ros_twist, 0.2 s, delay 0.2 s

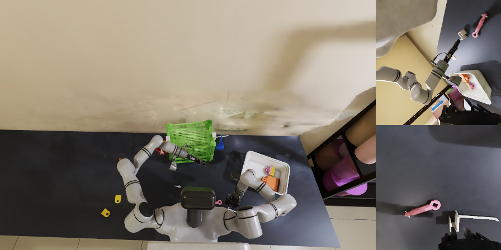R 131 -236 80, -31 18 -93, -23 -97 -11, 23. L 309 -75 335, -25 -90 -36, 63 13 -77, 28. Camera -126 14 1422, 54 2 -84, 3 -100 -1

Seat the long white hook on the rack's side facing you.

right_twist: {linear: {x: -0.019, y: 0.011, z: -0.052}, angular: {x: 0.00, y: -0.01, z: 0.04}}
right_gripper: {position: 0.045}
left_twist: {linear: {x: 0.000, y: 0.000, z: 0.000}, angular: {x: 0.00, y: 0.00, z: 0.00}}
left_gripper: {position: 0.028}
